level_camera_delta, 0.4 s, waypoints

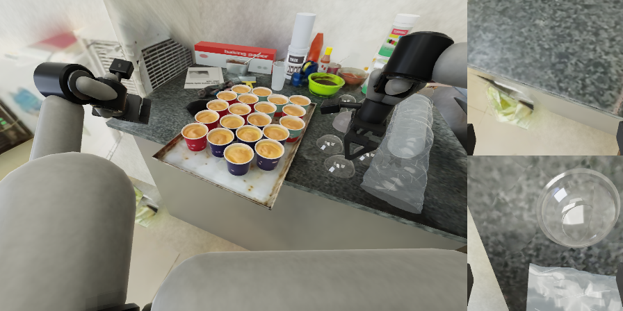R 319 326 371, 0 100 1, 53 -1 85, 89. L -293 296 477, -13 67 73, 98 20 0, 89. Base. Camera 446, 1 70 71, 100 -1 0

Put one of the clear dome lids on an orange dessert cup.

R500500500 L500500500500500500500 B509499502
